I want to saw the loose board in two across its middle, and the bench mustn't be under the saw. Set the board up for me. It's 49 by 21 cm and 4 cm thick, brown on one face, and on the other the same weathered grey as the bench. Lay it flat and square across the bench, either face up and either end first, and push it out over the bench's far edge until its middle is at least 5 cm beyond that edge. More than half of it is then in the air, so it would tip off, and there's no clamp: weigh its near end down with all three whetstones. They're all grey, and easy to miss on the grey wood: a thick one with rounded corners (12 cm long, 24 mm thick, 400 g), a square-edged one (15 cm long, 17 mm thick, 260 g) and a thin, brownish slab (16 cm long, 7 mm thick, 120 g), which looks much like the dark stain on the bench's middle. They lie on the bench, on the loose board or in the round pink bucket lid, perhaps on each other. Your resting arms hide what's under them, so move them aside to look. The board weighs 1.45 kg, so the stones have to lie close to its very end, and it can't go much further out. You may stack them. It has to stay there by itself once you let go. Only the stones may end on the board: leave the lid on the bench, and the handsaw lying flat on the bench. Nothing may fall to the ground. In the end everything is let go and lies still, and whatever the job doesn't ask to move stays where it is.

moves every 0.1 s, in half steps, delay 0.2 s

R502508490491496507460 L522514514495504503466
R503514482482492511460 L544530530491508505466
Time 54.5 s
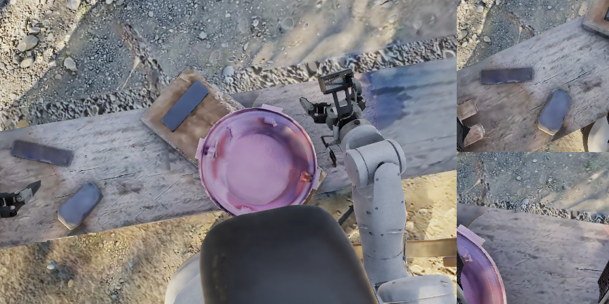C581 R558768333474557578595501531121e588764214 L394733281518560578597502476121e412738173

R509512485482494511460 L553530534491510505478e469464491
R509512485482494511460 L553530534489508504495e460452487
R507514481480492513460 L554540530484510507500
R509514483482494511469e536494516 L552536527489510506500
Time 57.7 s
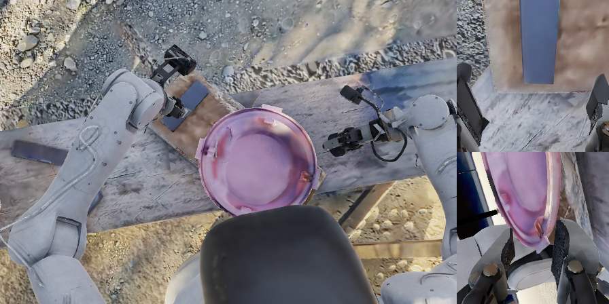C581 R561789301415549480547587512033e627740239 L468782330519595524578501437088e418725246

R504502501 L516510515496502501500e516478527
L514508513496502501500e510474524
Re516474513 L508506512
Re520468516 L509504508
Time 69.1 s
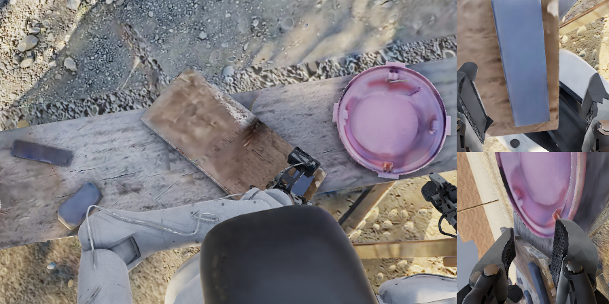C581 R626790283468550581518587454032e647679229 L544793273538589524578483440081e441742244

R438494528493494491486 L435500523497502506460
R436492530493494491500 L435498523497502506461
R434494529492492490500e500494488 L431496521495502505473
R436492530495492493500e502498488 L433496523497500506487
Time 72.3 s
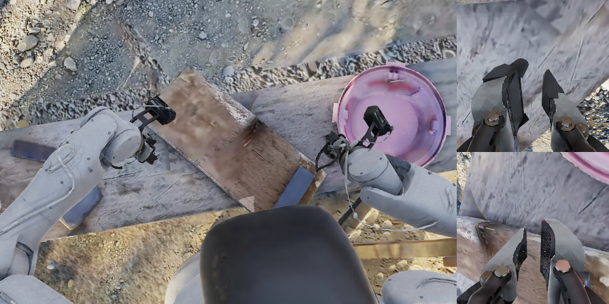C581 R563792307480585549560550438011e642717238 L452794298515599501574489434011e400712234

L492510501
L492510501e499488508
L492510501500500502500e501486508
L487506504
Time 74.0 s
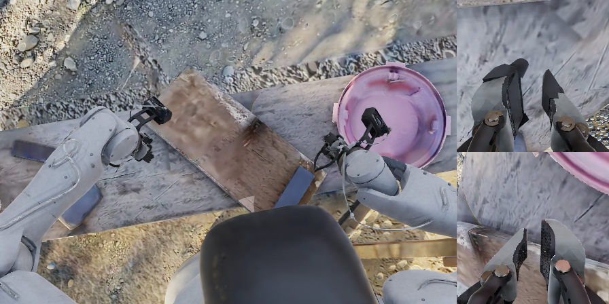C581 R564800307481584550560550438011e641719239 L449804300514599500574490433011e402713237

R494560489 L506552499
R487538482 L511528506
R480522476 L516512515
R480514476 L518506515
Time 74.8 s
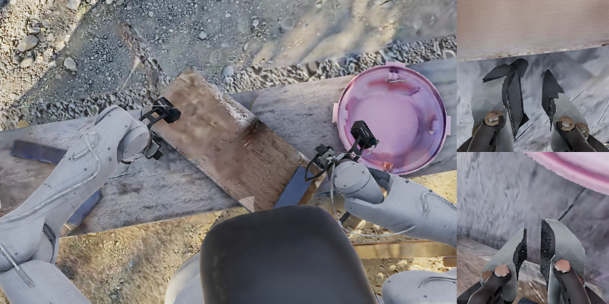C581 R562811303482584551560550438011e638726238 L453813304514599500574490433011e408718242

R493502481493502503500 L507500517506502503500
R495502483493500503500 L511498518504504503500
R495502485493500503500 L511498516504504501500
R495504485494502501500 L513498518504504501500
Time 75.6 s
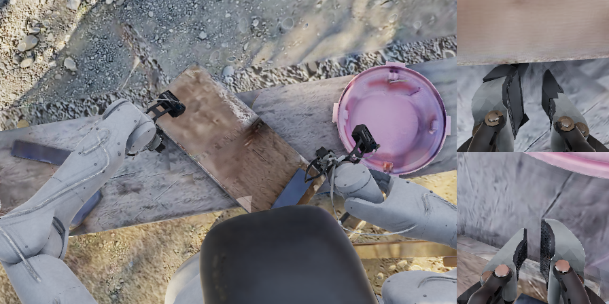C581 R562811300484587547557547432010e638726238 L454814309509600504571497430010e412719245

R495502481491504503500 L516496525508506503500
R497502479491504503500 L519496530509506506500
R496502477489504502500 L522496536509508506500
R497502473487506502500 L526496539509510506500
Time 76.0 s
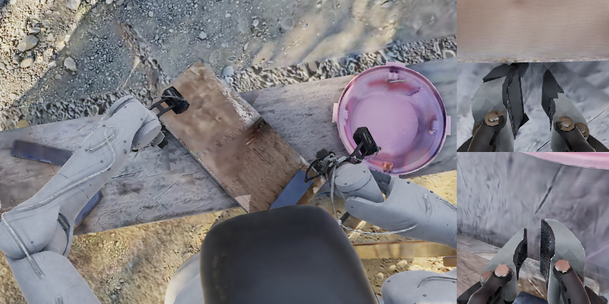C581 R563812298484589543554544428010e638725238 L455814315504600508568504427010e415720248

R497502473487506502500 L526496539511510506500
R496502475489506502500 L526496539511508506500
R496500477489506502500 L526496539509508506500
R498500477489506502500 L528496537511508506500
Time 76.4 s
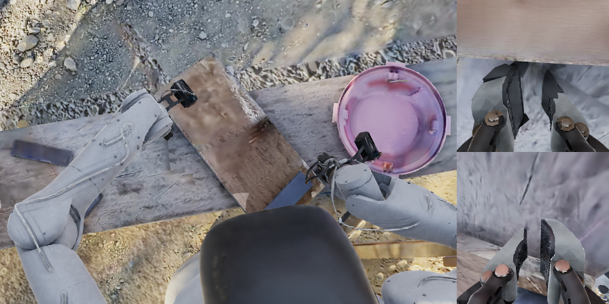C581 R563812294486592537550539423010e638725237 L458814321499599514564511424010e420720251

R498500477489506502500 L530496536511510508500e532510514
R500502478489508502500 L531498534509510508500e534512514
R497502479489508502500 L533498532509508506500
R497500479489506502500 L533500532509508506500
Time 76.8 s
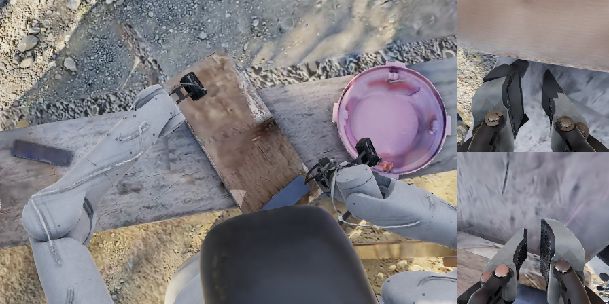C581 R563812289486594531545534417010e638725237 L462813329494597521558521421010e426721254

R497498481492506501500 L533500532509510506500
R497500481492506501500 L535498532509510506500
R495500481489506502500 L535498530509510506500
R495500481489508502500 L538498529511510506500
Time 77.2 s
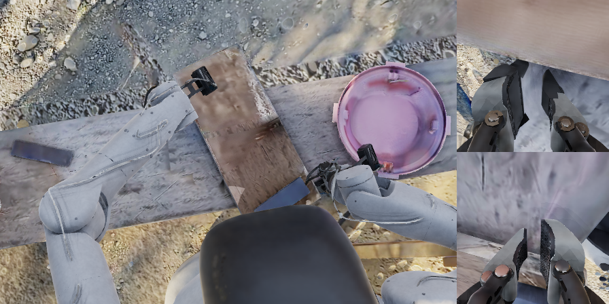C581 R563813285487596525540528413010e638725237 L466813335490595528551529419010e432721257

R495498481491508503500 L538498529511510506500
R493500483491506503500 L538498527509510506500
R495500483490506500500 L538498527509510508500
R495500483490508500500 L540498525509510508500
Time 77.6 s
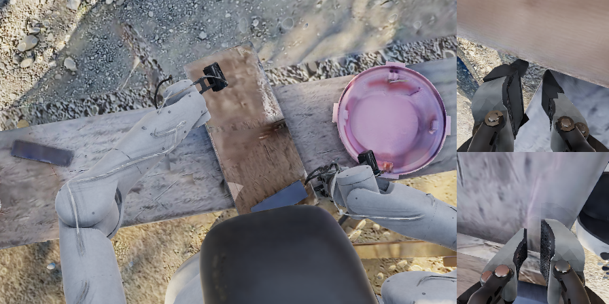C581 R563813281487598518534521408010e638726237 L472813342486592536543539419010e440722260

R495500485491508503500 L542498526509510506500
R495500491496504501500 L530498515506506503500
R497500491494504501500 L529500511506506503500
R494500489494504501500 L526500513508506503500
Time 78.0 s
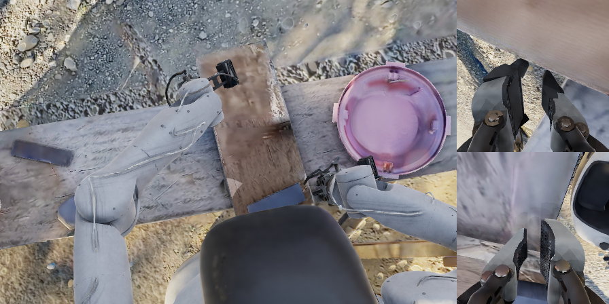C581 R563813278488598513530517406010e638726237 L477812346483590541538545419010e447722261

R495500493496504501500 L530500513506506503500
R495498495 L523502506
R496498497498502502500 L522502504502504500500
R497500495496502501500 L522502504504504501500
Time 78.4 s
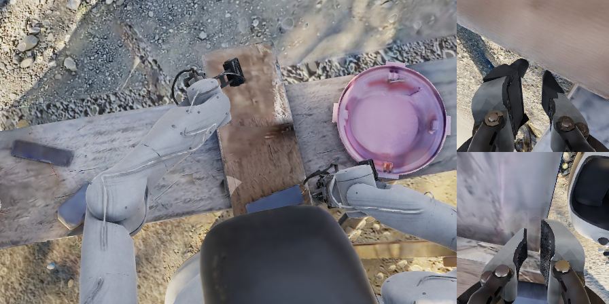C581 R562813277487599510528513405010e638727237 L479812349481587545534549420010e451722262

R497500495 L522502504
R496500497498502500500 L522502502502504500500
R497500495 L520504501
R494498497498502502500 L520504501502504500500
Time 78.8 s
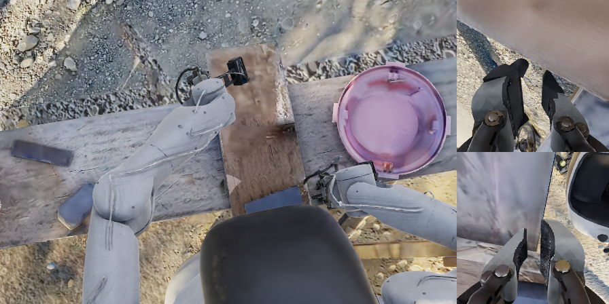C581 R562813275488599508526511404010e638727237 L481812351480586548532551420010e454722262

R497498495 L520504501
L519506497
L515506495
L513506494
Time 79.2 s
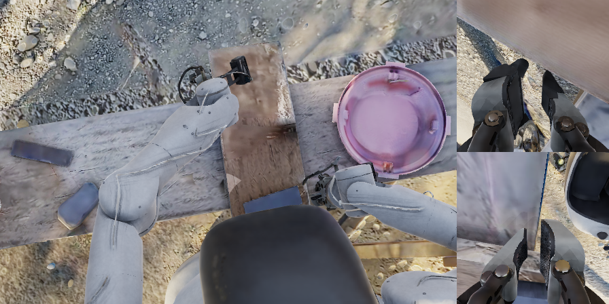C581 R561813275487599507525510404010e637727237 L482811352480585549530553421010e456722262

L513506494
L513506494
L513506494
L513506494
L513506494
L513506494
L511506494
L511506494
L511504494
L511504494
R518488503 L493490491
R537474506 L474476487
R533442508 L473438493
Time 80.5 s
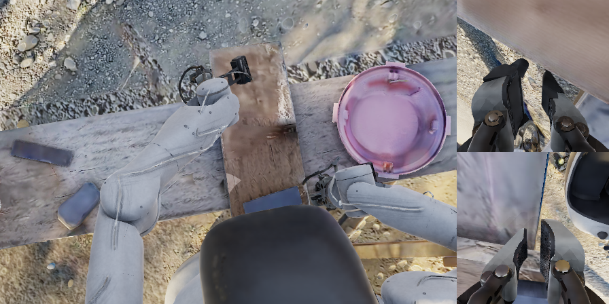C581 R563811275486599507525510404010e639724237 L482811350481585548530552420010e452720263

R515416505 L476410498
R501416518504494501500 L477424482495498495540
R498432532508486501500 L458454462487494492540
R498446534508486501500 L450472459487492494540
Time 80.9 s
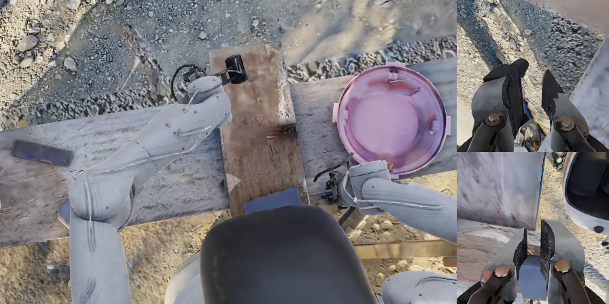C581 R566797277486599507528510405010e642717237 L477798346483588545532548418032e439716262

R495466540510484502500 L453482457487492492540e441500476
R496484548512480502500 L452492451485492491540e442506472
R493492550510478504500 L446502446483490491540
R494496546510478504500 L448502446483490491524
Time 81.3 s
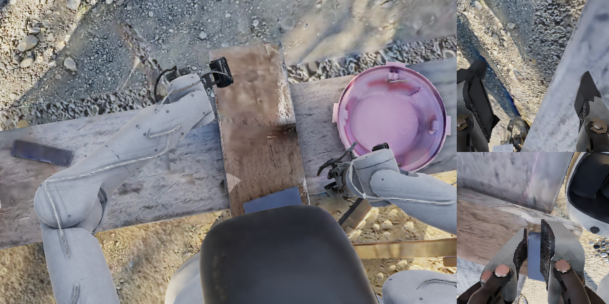C581 R565791283484598511539516409010e642715238 L469795338485592536537539416084e428714259

R494498544511478504500 L446500446485490491511
R494500537511480504500 L446500446487492492500
R497500532511480504500e503486509 L446502446488492490500
R498502526511478506500e505478507 L444502446488490490500
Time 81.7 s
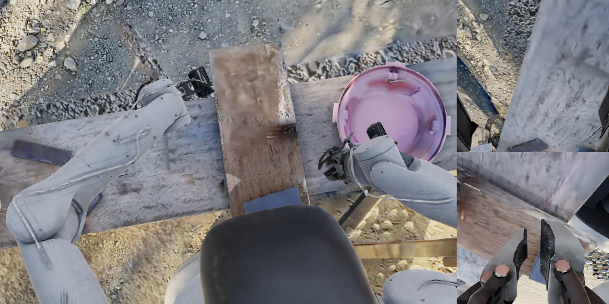C581 R564791292480597516552525419010e642715239 L460795327490596525544527415108e418714252

R503500527511480504500 L446500446490490490500
R504500521512480502500 L446500446492490490500
R502502513511480504500 L446500446492490490500
R505502509511480504500 L446502446492490490500
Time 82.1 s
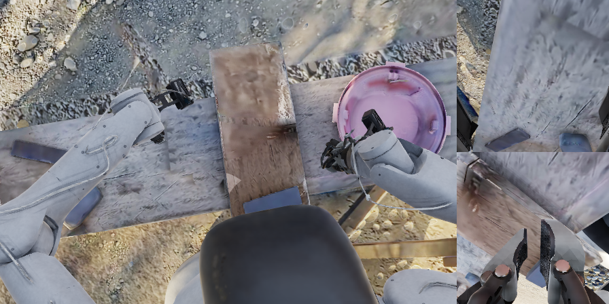C581 R563790297473594521564534431010e643713239 L450796316497598518551517416108e407712244

R508502503513480504500 L446500446493490491500
R506502499513482504500 L445500444493490491500
R507504493511482504500 L446500446495490491500
R507504485513482504500 L446502446497490491500
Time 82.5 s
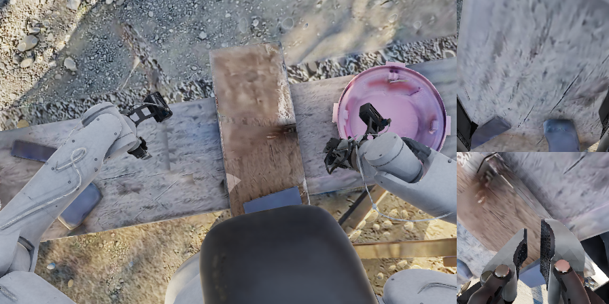C581 R563790299465590526571543445010e644709237 L440796305503599512558508419108e399710233

R510504479514482502500 L447502444497490491500
R510506475512480502500 L447500444497490491500
R511504473513482504500 L447500444499490492500
R512504468515482505500 L445500442501492492500e476482427
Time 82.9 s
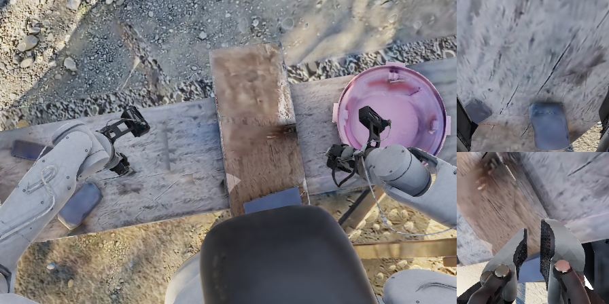C581 R563790297458585531576551461010e647702233 L430796295509599511563503422108e392706221

R514506464514482502500 L447502442501492494500e480482430
R515506460514482502500 L447502444501490496500
R513504458513482504500 L447502444501490496500
R514506456513484504500 L445500444503492496500
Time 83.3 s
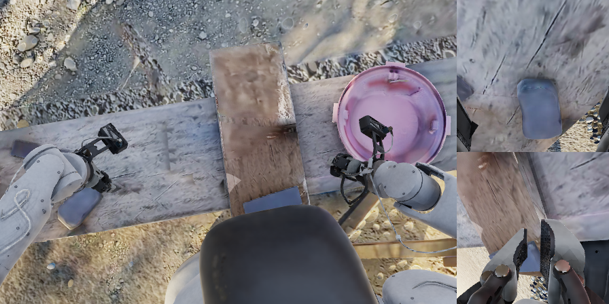C581 R564790291450579535578559479010e648695230 L421796284514598514567500426108e388701208

R516506456514486502500 L445502442503492496500
R517506450514484502500 L443502439501492496500
R515506450514484502500 L445502442501492496500
R518508440518482503500 L466502464500494498500
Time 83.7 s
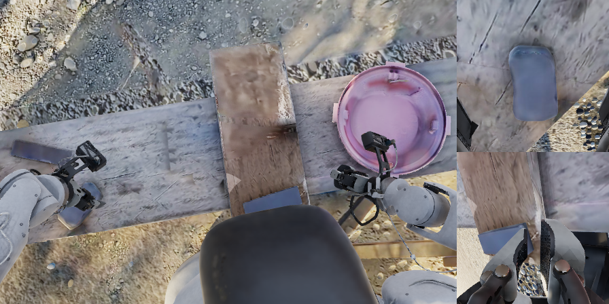C581 R566789283442572538577563497010e648687227 L411796274518597517571499430108e386695198

R519506428524478504500 L487502483
R517508446512488502500 L499500496
R517510448510488502500 L496500497
R516502440520482503500 L496500497
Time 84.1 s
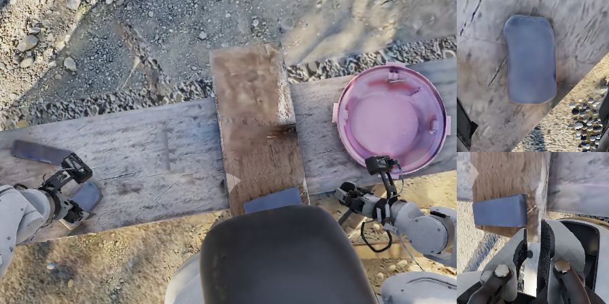C581 R568790271435565539575565515010e648682226 L407796270519597518573499431108e386691193

R518508444512488500500 L496500497
R518512444512488500500 L496500497
R514508444518484503500 L496500497
R516514442514486502500 L496500497
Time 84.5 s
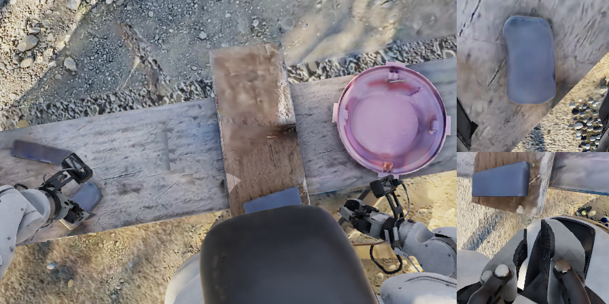C581 R570789262429558540570563533010e647681226 L407796270519597518573499431108e386691193

R510524463508492501500 L496500497
R506532479
R502530488502498502500
R502524490
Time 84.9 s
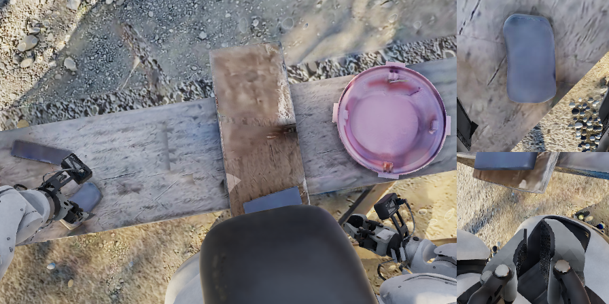C581 R572794253425554539566561543010e648685227 L407796269518597518573499432108e386691193

R501520492502498500500
R499516494
R501514494
R501512494502500500500
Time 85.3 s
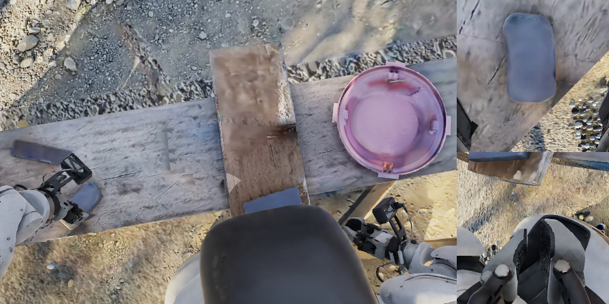C581 R572797252424553538565561544010e648689228 L407796269518597518573499432108e386691193

R503514494
R503514496
R501512496500498500500
R500506498
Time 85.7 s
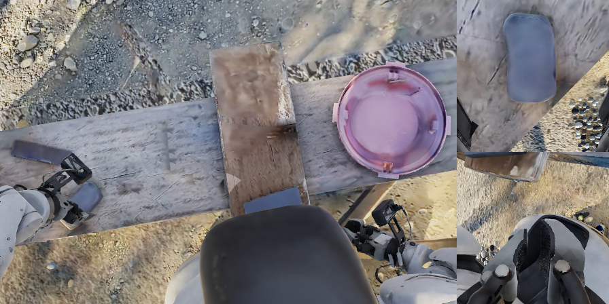C581 R573799251424552539565561545010e648691228 L407796269518597518573499432108e386691193

hold
hold
hold
L495530495
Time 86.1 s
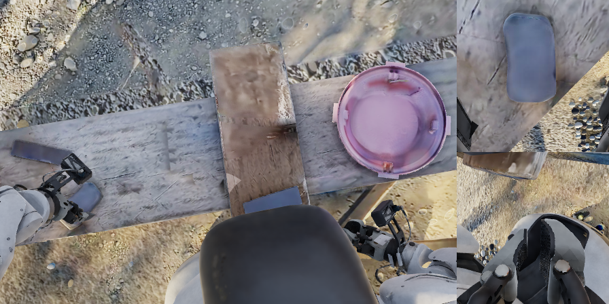C581 R573799251424552538565561546010e648692228 L407796269518597518573499432108e386692194

L488558490
L490556486
L495546491
L496546497
L499546496
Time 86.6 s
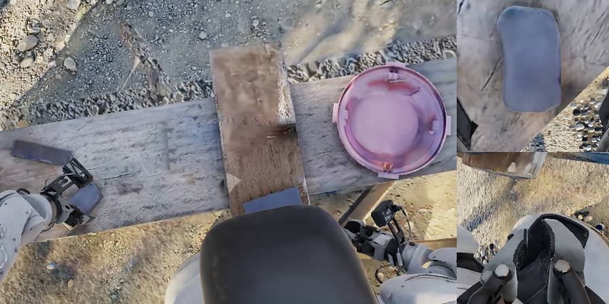C581 R573800251424552538565561546010e648692228 L405806268518597518573499432108e386695196

L500544498
L502530498
L502520498
L500510500500500500460
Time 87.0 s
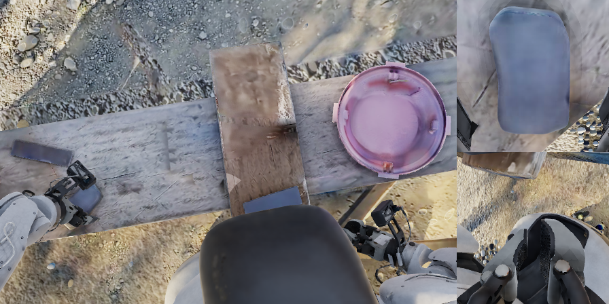C581 R573800251424552538565561546010e648692228 L405814267518597518573499432108e386698198

L500504500500500500460
L500502502500500500460
L500502502500500500460
L502502500500500500460
